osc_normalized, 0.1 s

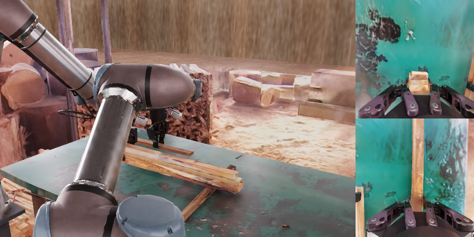R 699 200 27, -1 0 -100, 100 2 -1, 37. L 504 207 39, 1 -14 -99, 100 7 0, 55. Camera -405 -634 570, 79 53 -30, 55 -83 0

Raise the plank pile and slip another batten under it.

[0.000, 0.000, 0.000, 0.000, 0.000, 0.000, 1.00, -0.001, -0.001, 0.006, 0.007, 0.001, 0.000, 0.67]
